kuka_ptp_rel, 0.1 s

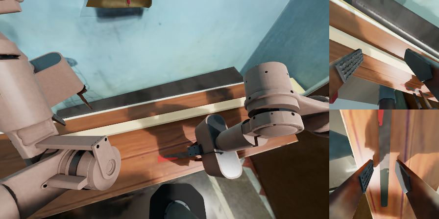R joints -34 102 13 -76 48 94 -18, 315 3 34, 9 9 -99, 98 15 10, 42. L joints -128 -107 84 -104 25 139 -28, 423 410 139, 0 -2 -100, 65 -76 1, 82. Camera 214 134 524, 50 -3 -87, -2 -100 2

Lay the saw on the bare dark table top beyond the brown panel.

R: PTP_REL {A1 0.05, A2 0.07, A3 0.06, A4 0.24, A5 0.01, A6 -0.05, A7 -0.16}
R: GRIP(40.4)
L: GRIP(80.8)
